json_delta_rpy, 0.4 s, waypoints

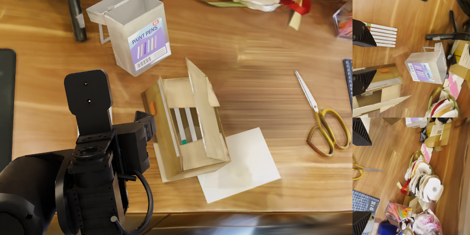R 374 -461 270, 76 27 -59, 35 -93 3, 108. L 391 80 180, 55 -22 -81, 4 -96 29, 41. Camera 146 193 863, 34 -26 -90, -10 -96 25

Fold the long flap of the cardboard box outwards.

{"left": {"position": {"x": 23.7, "y": -114.7, "z": 10.4}, "rotation": {"roll": -4.5, "pitch": 14.7, "yaw": 0.7}, "grip": 0.37}}
